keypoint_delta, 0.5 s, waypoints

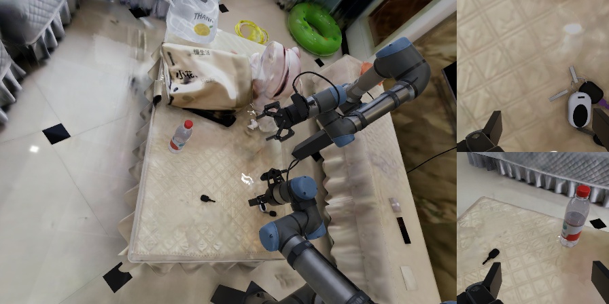R 407 663 437, -75 57 -33, -41 0 91, 87. L 502 873 220, 1 100 7, 94 -3 33, 87. Camera 957, 35 84 41, 92 -38 0

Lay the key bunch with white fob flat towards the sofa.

R500500500502500495498500504 L567555491503502488497497477
